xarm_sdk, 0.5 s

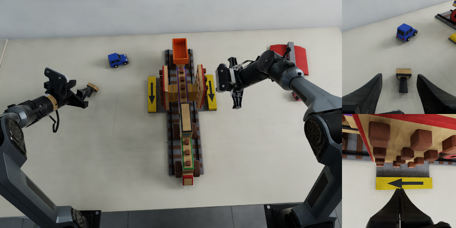R 419 -143 87, 20 46 -87, 97 1 23, 0. L 456 340 67, 73 -40 -55, -50 -87 -3, 57. Camera -25 34 827, 43 -1 -90, -3 -100 0
right.set_servo_cartesian([418.7, -143.0, 87.1, 165.0, -26.2, 97.4])
right.set_gripper_position(0)
left.set_servo_cartesian([455.5, 339.8, 67.0, -177.4, -56.4, -32.1])
left.set_gripper_position(488)

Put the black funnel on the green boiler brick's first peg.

right.set_servo_cartesian([418.7, -142.9, 87.1, 164.9, -26.1, 97.5])
left.set_servo_cartesian([464.0, 324.7, 45.5, -180.3, -57.5, -30.9])
left.set_gripper_position(492)
